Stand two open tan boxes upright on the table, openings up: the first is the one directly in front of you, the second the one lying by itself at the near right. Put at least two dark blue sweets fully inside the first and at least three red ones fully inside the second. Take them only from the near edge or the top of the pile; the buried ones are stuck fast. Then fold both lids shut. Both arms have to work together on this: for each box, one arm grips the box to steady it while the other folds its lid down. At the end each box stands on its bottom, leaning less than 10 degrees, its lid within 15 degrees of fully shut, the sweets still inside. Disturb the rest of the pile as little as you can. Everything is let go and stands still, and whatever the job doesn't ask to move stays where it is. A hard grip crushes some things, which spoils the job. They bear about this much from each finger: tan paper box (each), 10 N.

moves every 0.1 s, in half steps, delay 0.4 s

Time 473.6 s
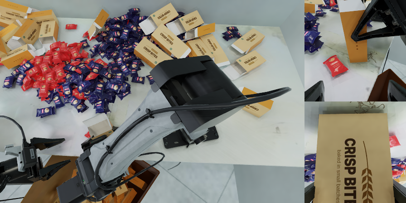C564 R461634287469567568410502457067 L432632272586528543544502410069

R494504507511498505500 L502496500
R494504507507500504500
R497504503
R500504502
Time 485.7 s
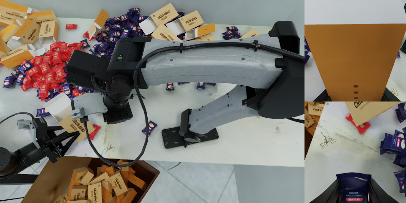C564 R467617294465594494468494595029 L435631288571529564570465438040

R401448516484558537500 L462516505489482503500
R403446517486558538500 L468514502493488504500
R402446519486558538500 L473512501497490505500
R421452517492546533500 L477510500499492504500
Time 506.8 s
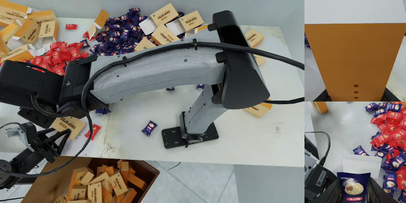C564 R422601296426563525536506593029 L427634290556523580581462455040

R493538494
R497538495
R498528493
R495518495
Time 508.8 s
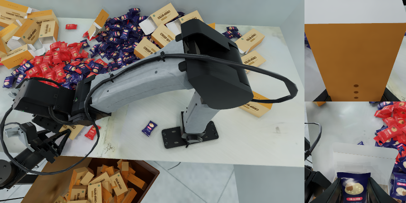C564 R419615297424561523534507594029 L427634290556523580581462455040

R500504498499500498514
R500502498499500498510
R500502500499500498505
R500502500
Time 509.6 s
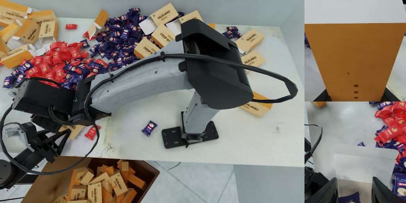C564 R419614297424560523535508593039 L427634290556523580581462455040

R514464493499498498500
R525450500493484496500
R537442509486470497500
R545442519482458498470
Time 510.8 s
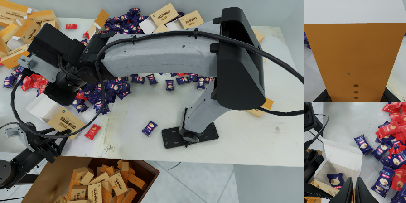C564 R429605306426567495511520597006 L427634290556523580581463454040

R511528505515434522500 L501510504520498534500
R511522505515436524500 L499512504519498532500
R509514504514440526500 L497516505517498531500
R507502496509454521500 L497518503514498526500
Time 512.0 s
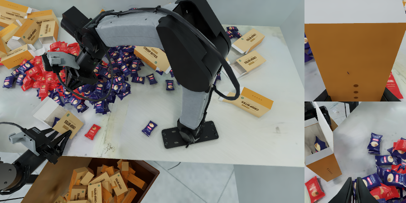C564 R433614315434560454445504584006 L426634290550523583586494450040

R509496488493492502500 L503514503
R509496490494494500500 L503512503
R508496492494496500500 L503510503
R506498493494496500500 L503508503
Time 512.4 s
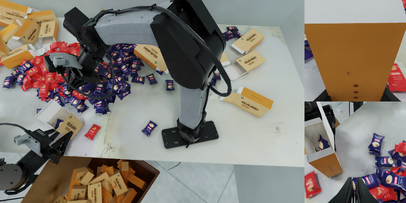C564 R434615315436559451439500579006 L426638290549524584586501450040

R505498497 L501508502
L501508502
L501510502
L502508500
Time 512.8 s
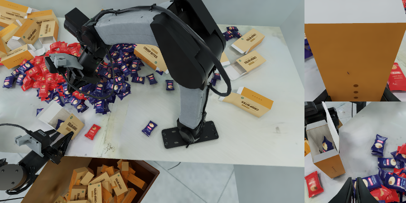C564 R435615315437558449438500578006 L426638290549524584586501450040

L502504500
hold
hold
hold
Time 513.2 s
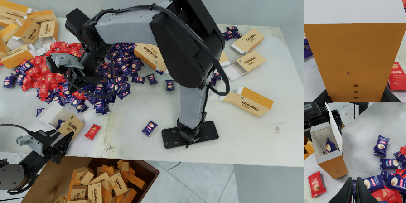C564 R435615314437557447437502577006 L426639290548523584587502450040

hold
R482510499499498506500
R466518498495496511500
R441530496489494518500
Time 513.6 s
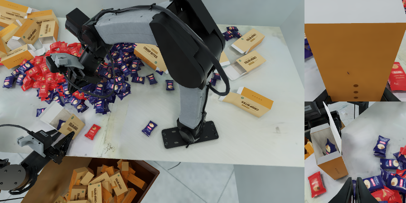C564 R435615314437557447437502577006 L426639290548523585587503450040

R426536492485492525500
R421532472487490526500
R419524453489490526500
R442508459493494521500
R461488451495498513500
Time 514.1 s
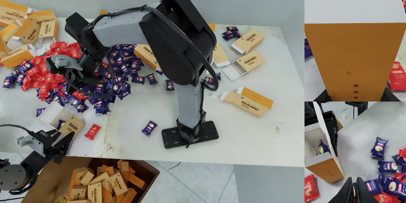C564 R431619315436553445436502576006 L426639290548523585587503450040

R472474448496502507500
R496452451500502502500
R519426455
R534426470514504493500
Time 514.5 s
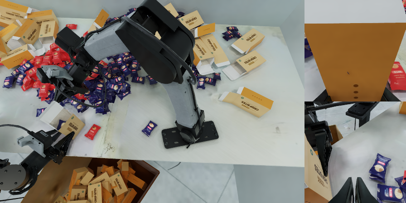C564 R420624309434544439431499573006 L426639290548523585587503450040

R542446473521506483500
R542482473526508471500
R540502471529506466500
R540510473531504467500
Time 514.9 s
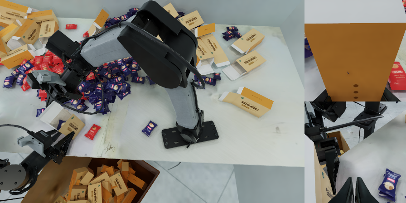C564 R419617302435542437430499572006 L426639290548523585587503450040

R538508479533504469500
R535510484532504473500
R533510486531504475500
R529512491528504478500
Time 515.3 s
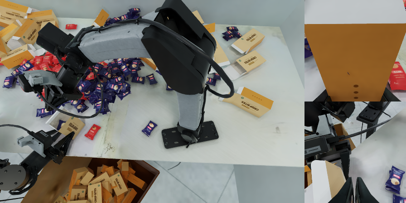C564 R424613297439554442431500572006 L426639290548523585587503450040

R526510494527504482500
R523508498526504486500
R519506499524504487500
R512498501518504492500
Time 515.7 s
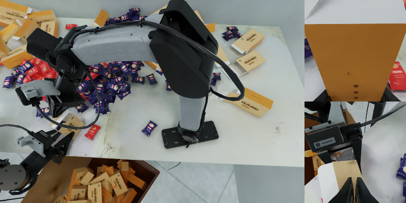C564 R428615293449569449431502572006 L426639290548523585587503450040

R510498502516504496500
R507500504515504498500
R508502502513504497500
R506504501511504497500
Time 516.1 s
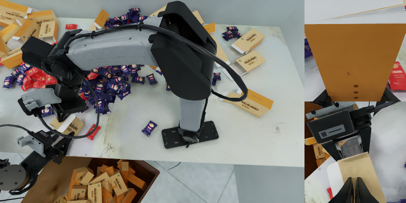C564 R431619291456578455431502572006 L426639290548523585587503450040

R506506501511504497500
R506504501509504498500
R506504501507504498500
R506502501506504500500
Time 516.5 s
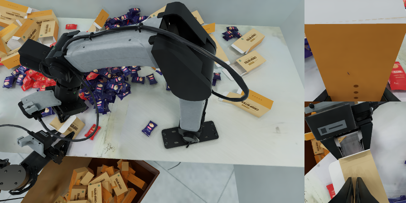C564 R432620291457580458431501572006 L426639290548523585587503450040

R506502501506504500500
R506502501504502499500
R506502500
R506500500
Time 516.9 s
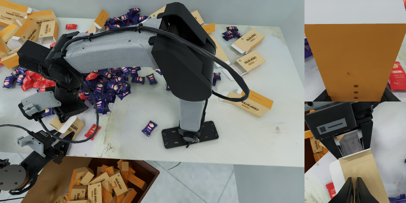C564 R432620291458581460431500573006 L426639290548523585587503450040

R506500500
R504498501
hold
hold
hold
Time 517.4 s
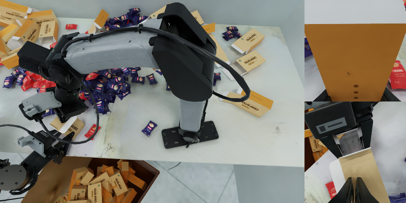C564 R432621291458582461432499573006 L426640290548523585587503450040

hold
R504482501
R505464503
R516442517500510498500
R520420534500518498500
R520428534500518500500
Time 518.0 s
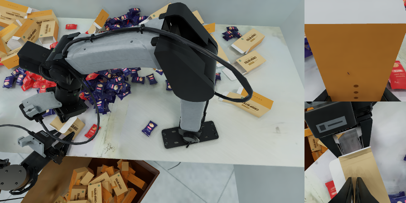C564 R432621292458582462432499573006 L426640290548523585587503450040

R529444549499530496500 L500498500500500500528
R540464555497538489500 L500498500500500500528
R547470566496546484540 L500500500500500500517
R552470571496548484540
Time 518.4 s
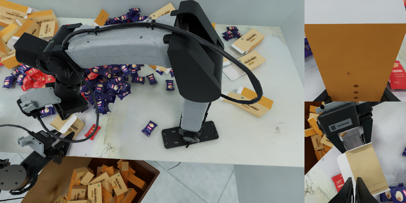C564 R435614293458583464435500576006 L426640290548523585587503450040

R552468571496550484540
R550466570496550484540
R548464570498550485533 L491494485
R550462572498550485513 L483486471
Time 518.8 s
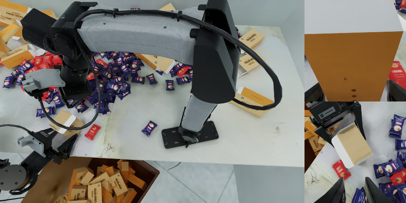C564 R441607301455585471450503586034 L426640290548523585587503450068

R549464568497548487500 L468476449
R546468561497544487500 L455468439
R537474549499536489500 L454472447
R532476543498532491500 L454478464501492504500
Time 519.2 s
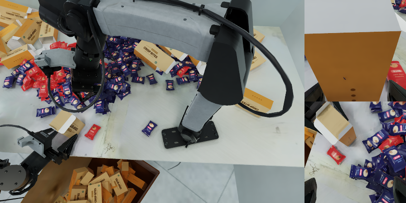C564 R449603312456588481473508596086 L427639289548523584586503450068

R529476540500528494500 L453486476502490509500
R525476539500526494500 L455486482502490509500
R520476534501522496500 L463486484502492509500
R515480529501518496500 L469488490502492507500
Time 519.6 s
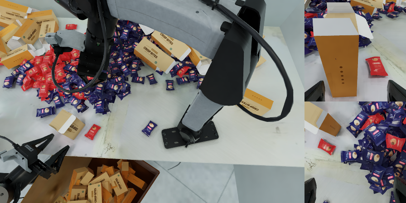C564 R456599320459590488495511599086 L424633278552522582585499447068

R512484526501516496500 L477488494502494507500
R510486525500514498500 L481486495503494505500
R508486527500514498500 L483484496503496503500
R508488527500512498500 L485482492
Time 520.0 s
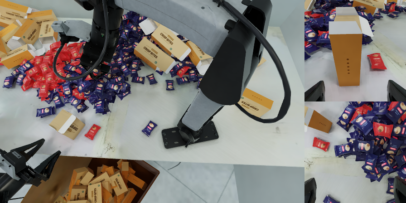C564 R460597325461592492508512599086 L420630274550523583585501448068

R506488526500512498500 L485482492
R503492521500508498500 L486484497
R498496516500506498500 L489488501504494501500
R495498513 L491490504504494501500
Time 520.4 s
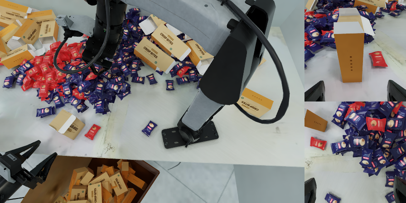C564 R463595327462592494515512598086 L418629273550524583586502449068

R492500515 L493490502
R492498515 L493492502
R492498515 L493492502
R493500513 L496492501
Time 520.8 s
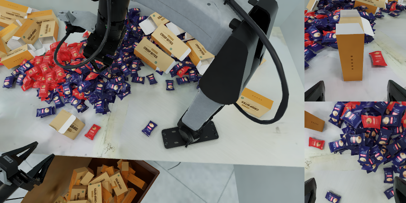C564 R464594328463593496518512598086 L417628272549524584586503449068

R496504509 L498492501
R499502506 L498494500
R500500502
hold
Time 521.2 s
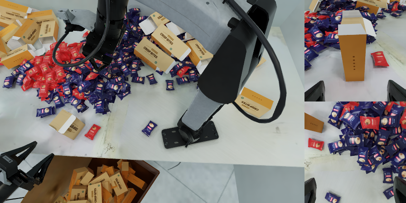C564 R464594329463593496519511598086 L417628272548524585586504450068

hold
hold
R501500504502502500500
R509504513500510498500
